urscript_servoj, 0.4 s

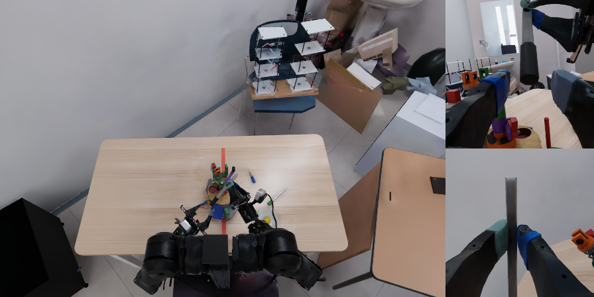R joints -11 32 -37 104 62 17 31, 280 -36 295, 83 48 30, 52 -43 -74, 8. L joints 10 -23 27 68 5 -15 -75, 218 50 212, 56 -69 46, -73 -67 -11, 33. Camera -131 -18 1224, 52 1 -86, -2 -100 -2
servoj([-0.1857, 0.5584, -0.6423, 1.8117, 1.0851, 0.3016, 0.5382]) # right
rq_move(233) # right
servoj([0.1795, -0.4058, 0.4746, 1.1839, 0.0899, -0.2705, -1.3099]) # left
rq_move(165) # left

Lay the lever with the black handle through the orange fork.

rq_move(255) # right
servoj([0.1687, -0.3958, 0.4817, 1.1611, 0.0978, -0.2634, -1.3201]) # left
